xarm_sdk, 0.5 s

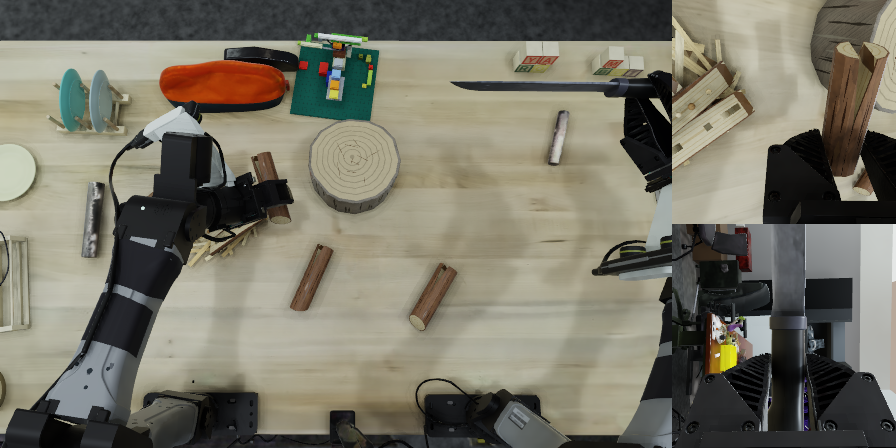R 431 -342 369, 86 50 0, 1 0 100, 29. L 358 113 126, 29 -50 -82, 15 -82 55, 33. Camera 177 10 870, 19 0 -98, 1 -100 0
right.set_servo_cartesian([430.8, -342.2, 369.4, 90.3, -0.4, 120.2])
right.set_gripper_position(260)
left.set_servo_cartesian([357.5, 113.1, 125.9, 146.2, -9.2, 16.6])
left.set_gripper_position(296)

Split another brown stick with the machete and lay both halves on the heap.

right.set_servo_cartesian([433.1, -345.7, 364.5, 90.6, -0.9, 119.8])
right.set_gripper_position(0)
left.set_servo_cartesian([349.9, 175.1, 116.3, 172.3, 0.1, 35.6])
left.set_gripper_position(0)
